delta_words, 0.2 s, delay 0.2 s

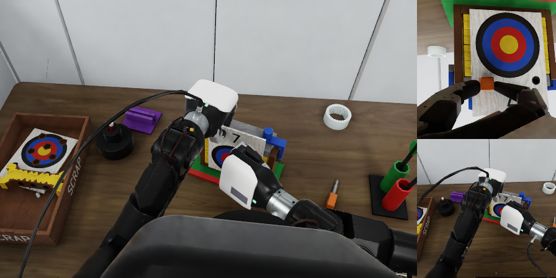R 89 671 460, 21 44 87, -97 -4 26, 16, tips -5 125 180, -4 159 176, -14 122 115, -33 124 111, -52 128 109. L 33 641 515, 21 97 15, 41 -22 88, 4, tips 9 133 173, 7 155 172, 17 123 114, 36 124 110, 55 128 108. Camera 815, 0 79 61, 100 0 0

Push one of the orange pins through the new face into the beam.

R right 3 up 1 away 6 tipaway 1 close 16t500500500i500500500m500500500r500500500 L left 1 down 1 tipaway 0 close 4t500500500i500500500m500500500
